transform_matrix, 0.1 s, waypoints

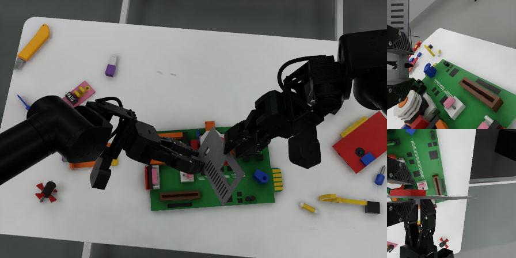R 396 -18 219, -30 52 -80, 8 85 52, 25. L 382 61 137, -8 -84 -53, 67 35 -66, 38. Camera 128 38 1158, 31 3 -95, 10 -99 0
right matrix: -0.950 0.084 -0.301 0.396 -0.091 0.847 0.524 -0.018 0.299 0.525 -0.797 0.219; gripper: 0.025
left matrix: -0.738 0.669 -0.085 0.382 0.413 0.349 -0.841 0.061 -0.533 -0.656 -0.534 0.137; gripper: 0.038

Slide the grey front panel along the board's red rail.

right matrix: -0.952 0.076 -0.295 0.393 -0.096 0.845 0.527 -0.012 0.289 0.530 -0.797 0.212; gripper: 0.026
left matrix: -0.740 0.668 -0.084 0.381 0.412 0.350 -0.841 0.060 -0.532 -0.657 -0.534 0.137; gripper: 0.026
